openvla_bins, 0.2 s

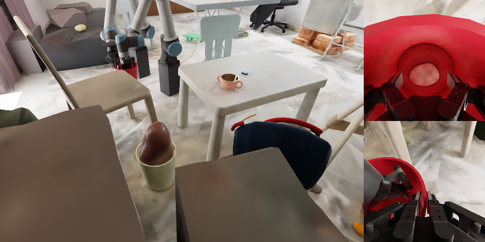R -515 -422 1512, 13 99 0, -99 13 4, 10. L -423 -364 1553, 0 76 65, -81 38 -44, 74. Camera 1009, -1 -77 -64

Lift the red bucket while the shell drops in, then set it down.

128 128 128 128 128 128 1 128 103 107 128 128 128 255
